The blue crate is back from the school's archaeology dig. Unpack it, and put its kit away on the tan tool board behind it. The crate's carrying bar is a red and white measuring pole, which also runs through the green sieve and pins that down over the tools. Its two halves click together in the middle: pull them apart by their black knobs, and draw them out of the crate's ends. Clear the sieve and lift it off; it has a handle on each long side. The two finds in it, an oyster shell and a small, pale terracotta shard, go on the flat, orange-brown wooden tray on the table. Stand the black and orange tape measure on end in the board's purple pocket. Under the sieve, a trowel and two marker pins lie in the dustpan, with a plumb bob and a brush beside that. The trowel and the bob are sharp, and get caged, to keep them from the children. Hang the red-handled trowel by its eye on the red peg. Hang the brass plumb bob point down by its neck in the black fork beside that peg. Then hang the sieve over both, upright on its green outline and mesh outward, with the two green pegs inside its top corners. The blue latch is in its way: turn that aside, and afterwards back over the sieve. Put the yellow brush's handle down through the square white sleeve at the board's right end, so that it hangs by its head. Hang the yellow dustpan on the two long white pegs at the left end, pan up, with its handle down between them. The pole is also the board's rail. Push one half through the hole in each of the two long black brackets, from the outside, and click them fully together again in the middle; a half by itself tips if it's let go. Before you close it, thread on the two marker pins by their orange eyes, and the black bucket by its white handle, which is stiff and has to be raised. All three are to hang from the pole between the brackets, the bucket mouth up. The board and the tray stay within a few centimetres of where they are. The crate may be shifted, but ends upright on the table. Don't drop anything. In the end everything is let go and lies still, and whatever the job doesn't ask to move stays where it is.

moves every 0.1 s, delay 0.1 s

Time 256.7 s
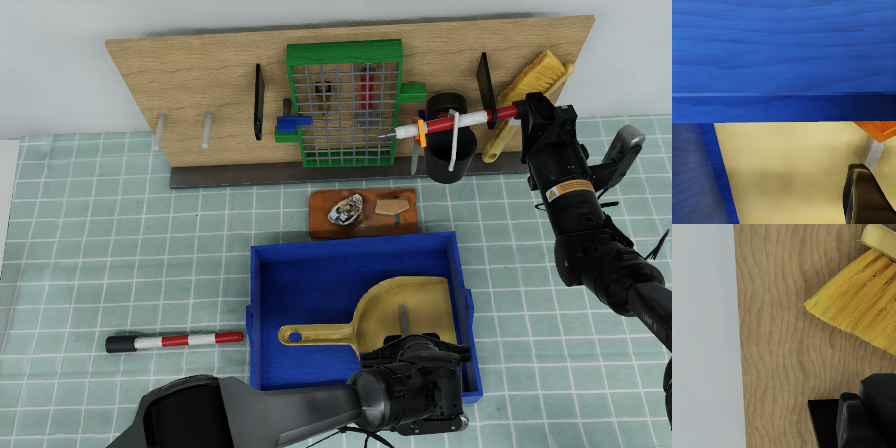C563 R560655373487509599501600491024 L519708305497592540400499494024

L501509503
L501505502
L500502501
hold
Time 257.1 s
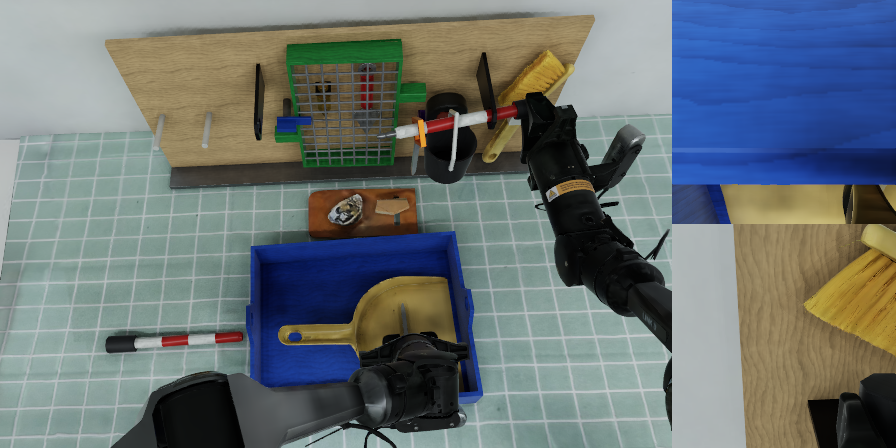C563 R560655373487509599501600491024 L519710307497591541400500493024

hold
L500502501
L500503501
L500502500500500500476
L500502500500500500476
L499501500500500501490
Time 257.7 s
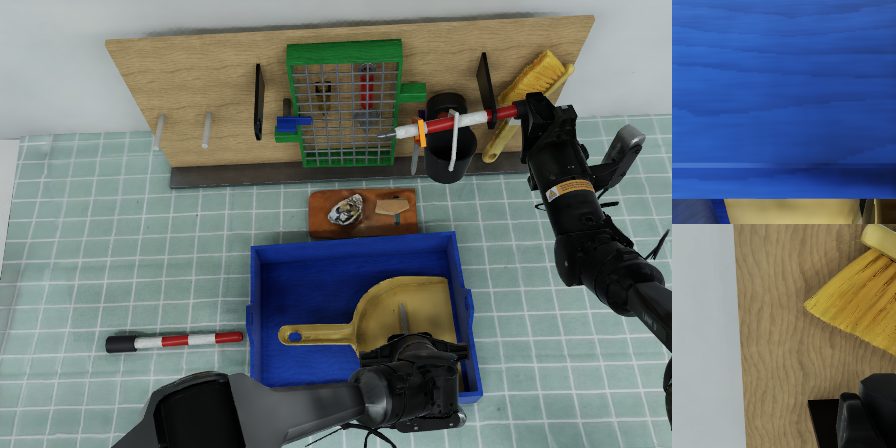C563 R560655373487509599501600491024 L519711307497591541400500493008

hold
hold
hold
L500482500
L500463500
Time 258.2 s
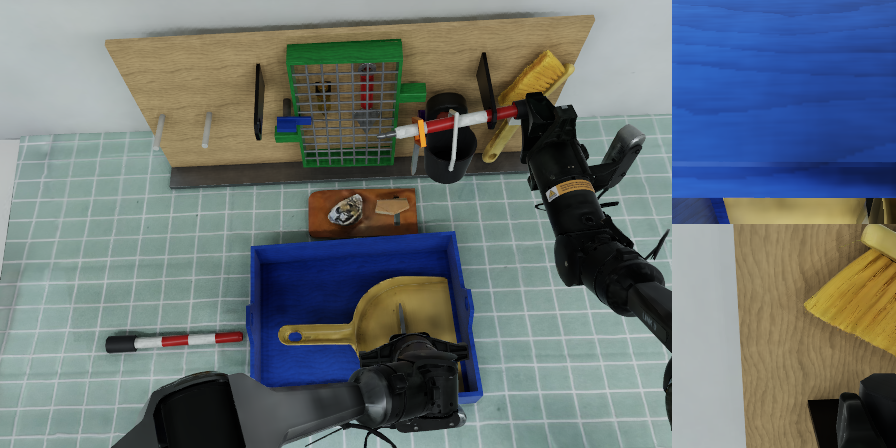C563 R560655373487509599501600491024 L519711307497591541400500493005

L499449501499499499496
L499440500498498497496
L496450505492490490496
L492462510486482484496
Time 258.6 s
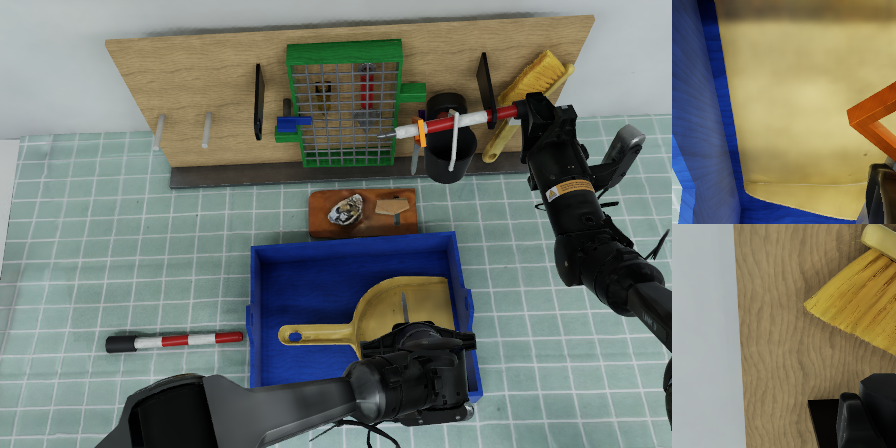C563 R560655373487509599501600491024 L519697307498592540400501492005

L491471518481474476496
L492474522479470471496
L494472526477470466496
L495469530477472463496
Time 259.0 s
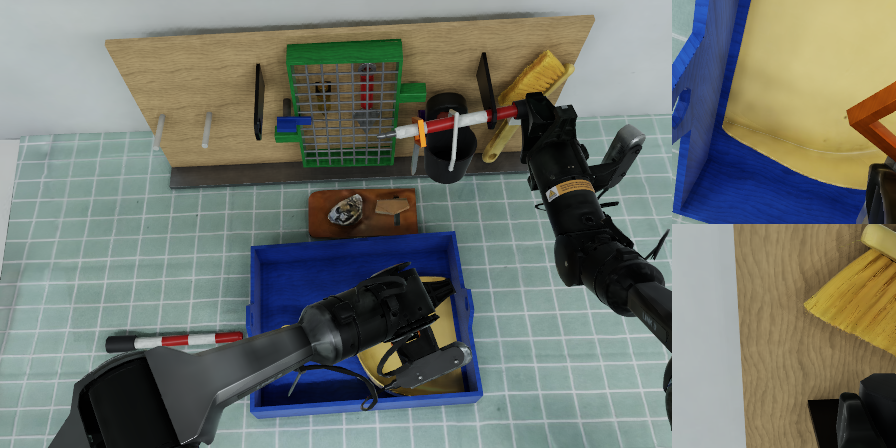C563 R560655373487509599501600491024 L515690314510597522410518461005

L494469532478475460495
L494468534479476459495
L496468535480474460495
L498467535481472461495
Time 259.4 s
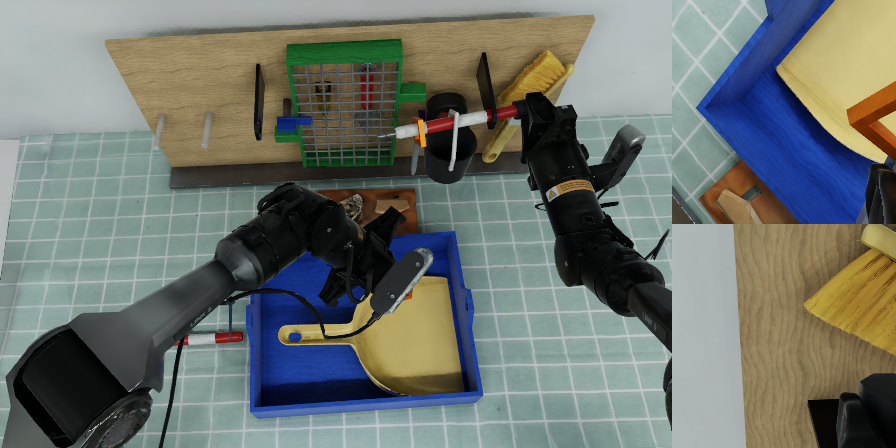C563 R560655373487509599501600491024 L511683325544589507440535429005

L498467537481470462495
L498466538480468464495
L497465541479467465495
L495467543477466467495
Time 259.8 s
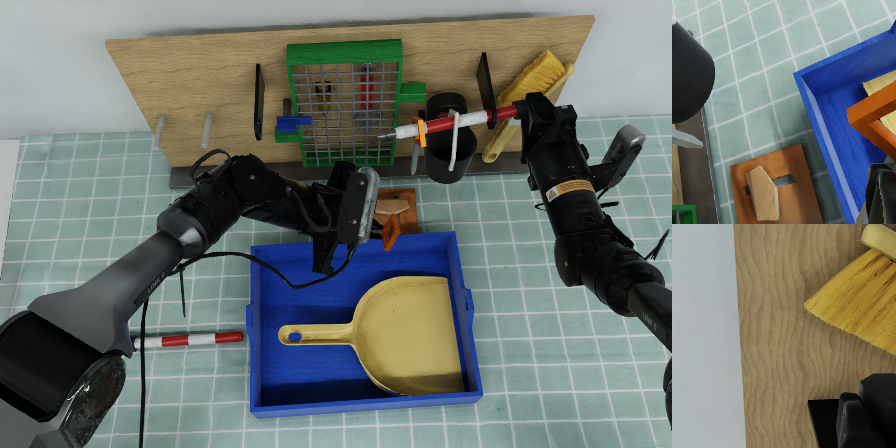C563 R560655373487509599501600491024 L509675338573568510483532407005

L490470545477468468495
L485472547477468469495
L489478539484479478495
L495482530491488487495
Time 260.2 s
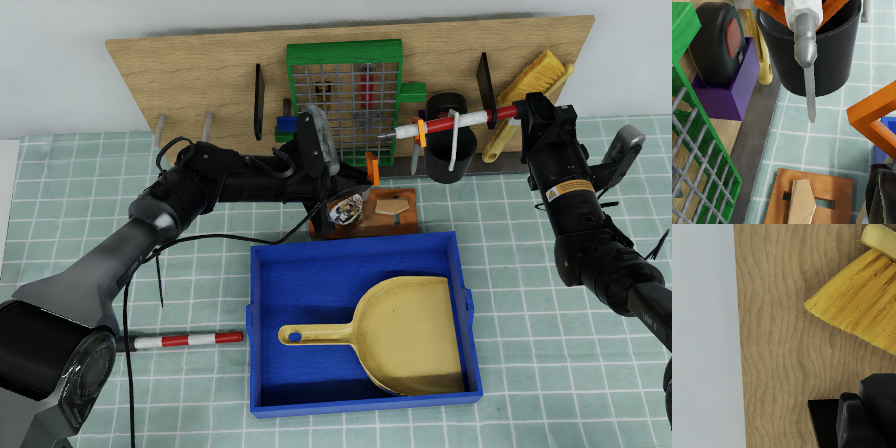C563 R560655373487509599501600491024 L505668352584547527526509404005

L500487517497496494495
L503489506499499496495
L503491501
L503492499
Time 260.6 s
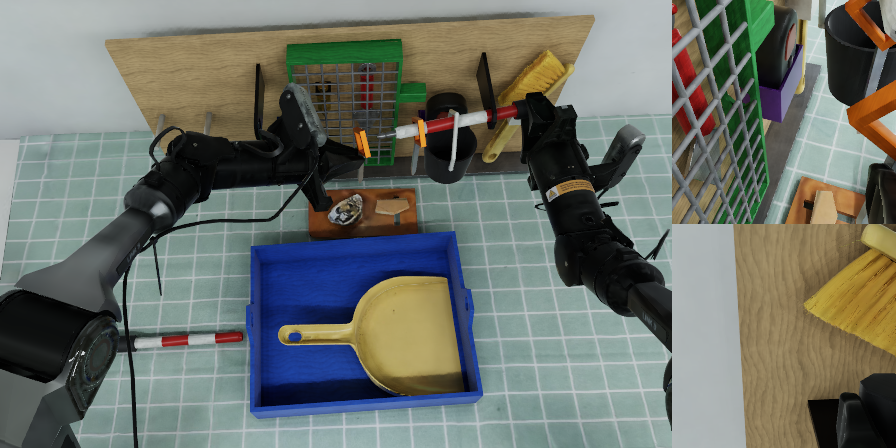C563 R560655373487509599501600491024 L503666358585543531534502406005

L503492499
L503491499
L503491499
L503492499
L503492499
L503491499
L503492499
L503492499
L503492499
L503492499
L503491499
L503492499
L502494499
L502495500
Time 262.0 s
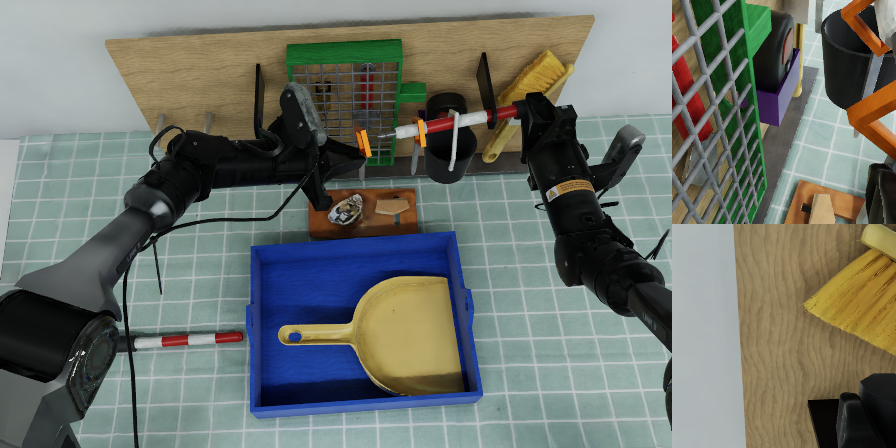C563 R560655373487509599501600491024 L504665358585542530533502406005

L501495500
L501495500
L501495500
L502495500
L502495500
L501496500
L501496500
L501496500
L505497501
L509497502
L513498502500499500495
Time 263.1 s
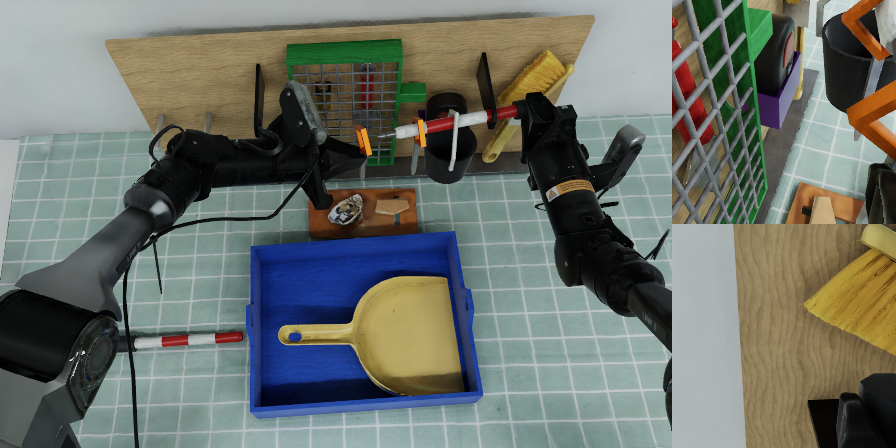C563 R560655373487509599501600491024 L504665359586542531533501406005

L515499502
L511500502
L506501502
L502501502
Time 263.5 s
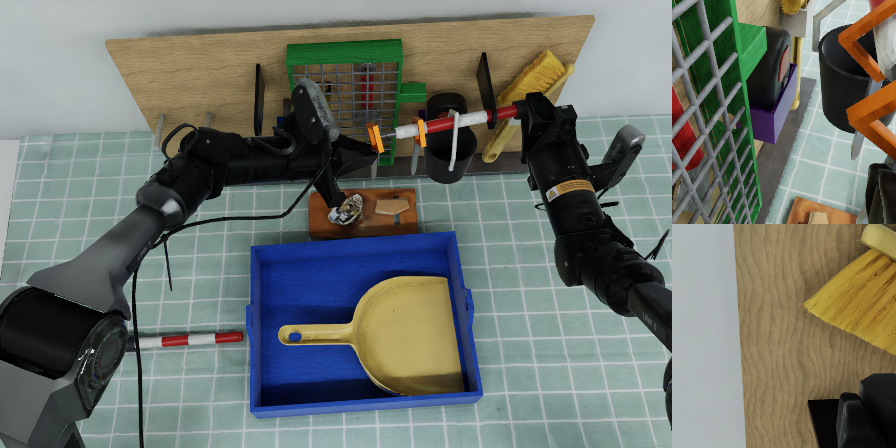C563 R560655373487509599501600491024 L508664359586541531533500406005

L501500502
L501500502
hold
hold
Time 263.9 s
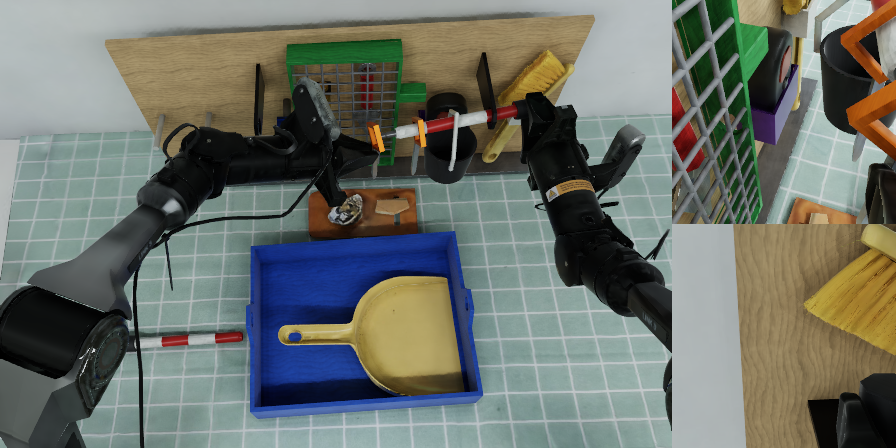C563 R560655373487509599501600491024 L508664359586541531534500406005

hold
L505501502
L508501502
L511501502
L512500502500499500495
L512500502
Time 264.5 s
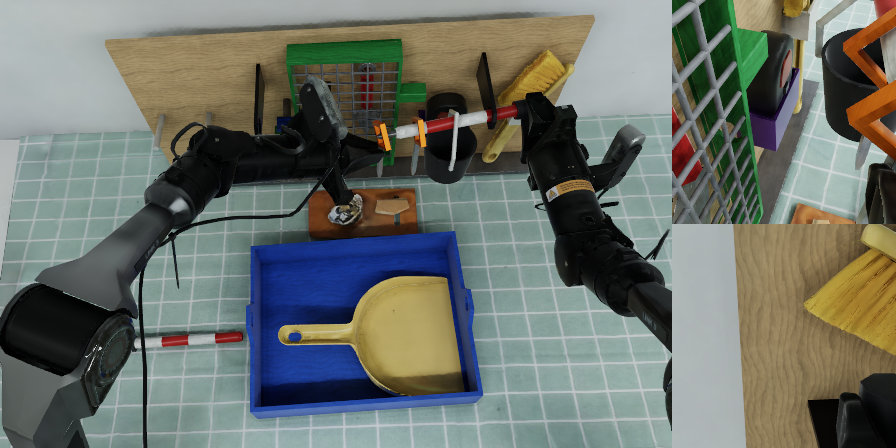C563 R560655373487509599501600491024 L511664360585541531534501406005

L512500503
L512500503
L511500503
L513500503
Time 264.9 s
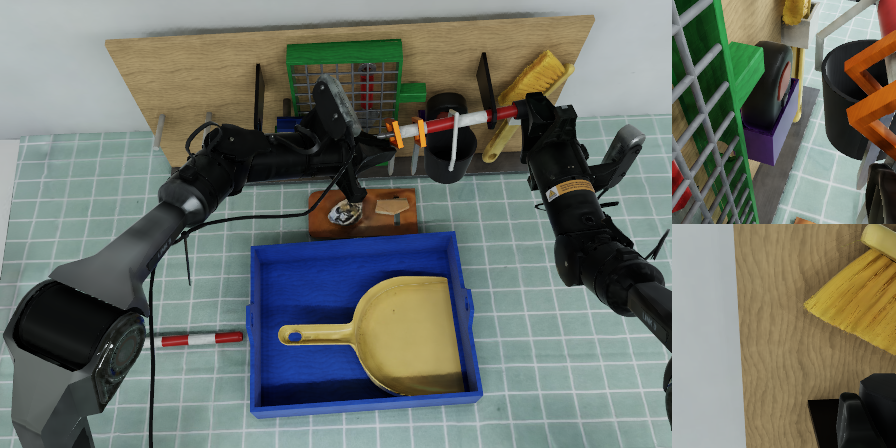C563 R560655373487509599501600491024 L514665361585541532535501406005

L516500503
L512500502
L506500501
L503499500
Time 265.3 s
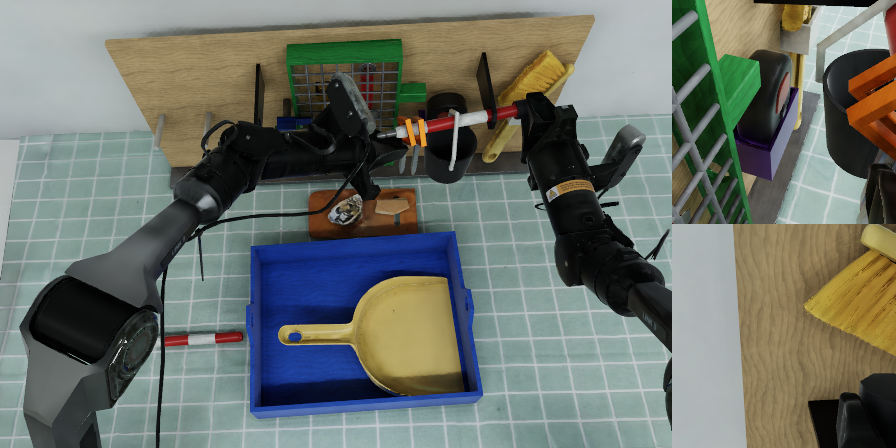C563 R560655373487509599501600491024 L518665362585542532535501406005

L502498500
L502498499
L502498499
L502498499
L502498499
L502498499
L502498499
L502498499
L502498499
L502498499
L501498499
L501498499
L501498499
L501498499
L501498499
L501498499
L501498499
L501499499
L501499499
L501499499
L501499499
L501499499
L501500498
L500502498
L500502498500501500529
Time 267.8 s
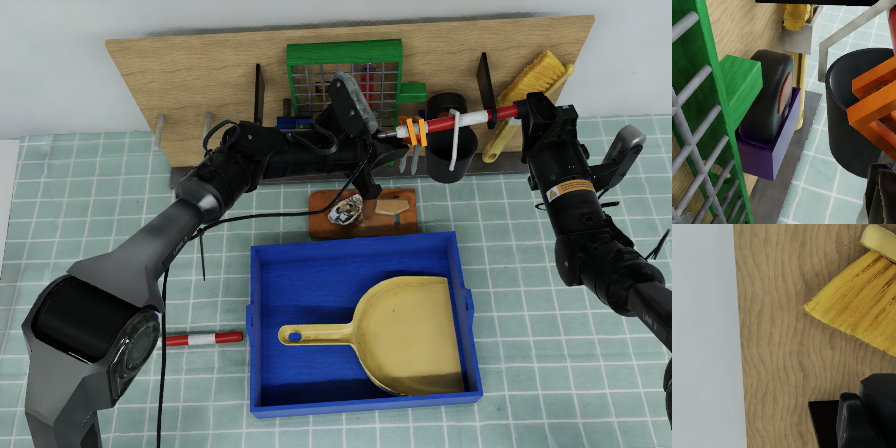C563 R560655373487509599500600491024 L518665362585542532535501406005

L500502498500501500529
L500502498500500499521
L497502500
L496503502
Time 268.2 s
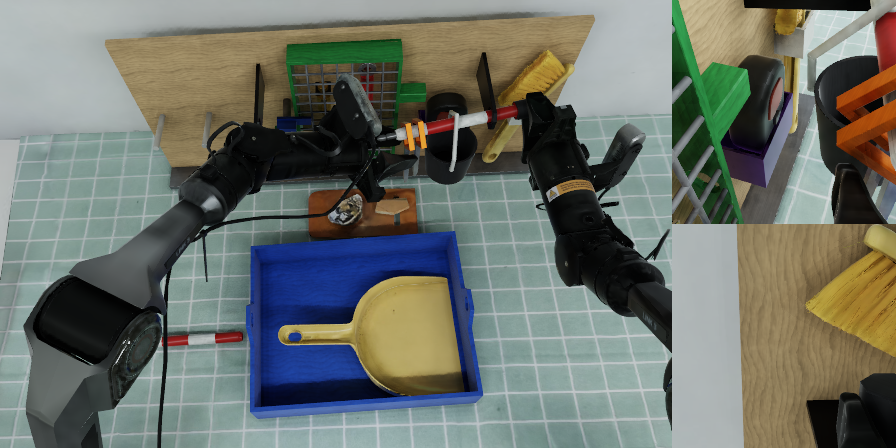C563 R560655373487509599503600492024 L520665361585542531534501406033

L495504502
L494504502
L494504502
L494505502
